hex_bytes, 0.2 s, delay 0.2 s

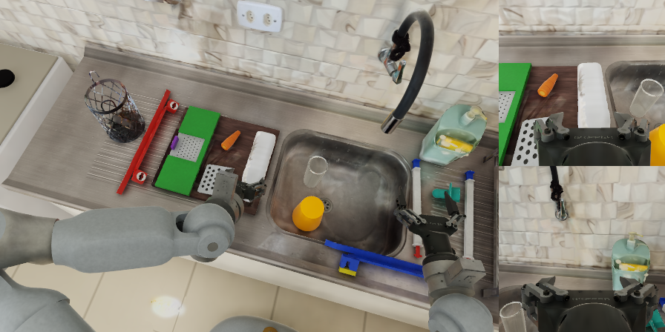R 404 721 269, 11 24 97, 99 1 -11, 102. L -5 811 344, 25 69 68, 95 -3 -31, 82. Camera 1025, 0 91 41, 100 0 0

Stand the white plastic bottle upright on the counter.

80080080080080080000080B83F8148107E67F531B
